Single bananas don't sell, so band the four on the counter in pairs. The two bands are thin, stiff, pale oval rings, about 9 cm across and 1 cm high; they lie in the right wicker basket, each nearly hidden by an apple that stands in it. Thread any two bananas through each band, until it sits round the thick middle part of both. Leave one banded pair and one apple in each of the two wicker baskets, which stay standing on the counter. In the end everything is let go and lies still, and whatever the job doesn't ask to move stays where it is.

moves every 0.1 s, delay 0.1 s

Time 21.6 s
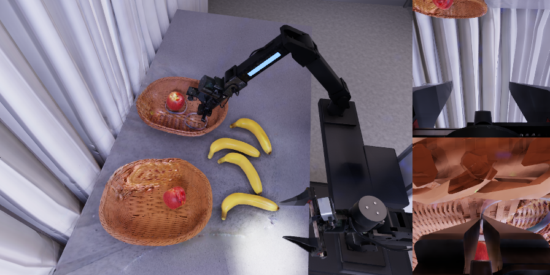C556 R492737441450585514472499404003 L548678310400502502498498400084

R503498501
R502498501
R502492501
R501485501
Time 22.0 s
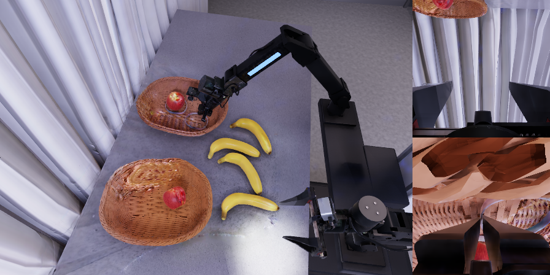C556 R493737441451586514472500404003 L548678310400502502498498400084

R499472500
R495460500500500503498
R491459500500500505498
R491466500500500505498
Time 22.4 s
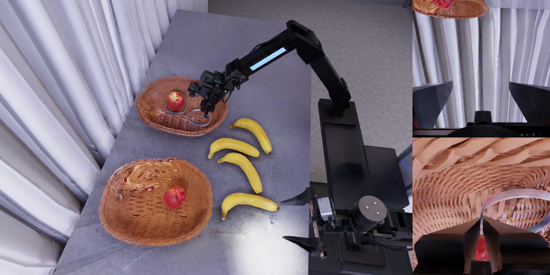C556 R496730441455588514472501404003 L548678310400502502498498400084

R494481499500500504498
R493487499500500504498
R491489500500500504498
R492489500500500504498
